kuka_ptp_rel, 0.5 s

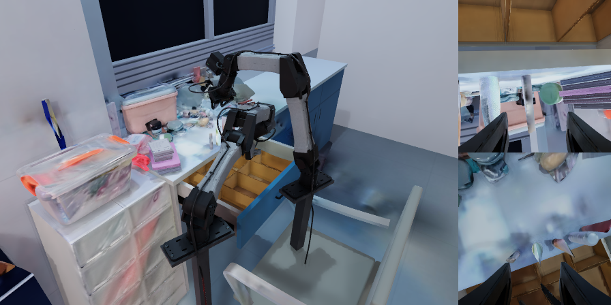R joints 16 107 101 -56 7 15, 447 -120 199, 48 1 -88, -1 -100 -2, 42. L joints -60 160 147 -90 -55 81, 359 -119 55, 65 52 -55, -56 82 11, 47. Camera -552 489 702, 70 -47 -54, -56 -83 0

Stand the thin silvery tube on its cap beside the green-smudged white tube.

R: GRIP(42.6)
L: PTP_REL {A1 0.03, A2 0.64, A3 1.34, A4 -0.65, A5 -0.09, A6 -0.08}
L: GRIP(48.0)
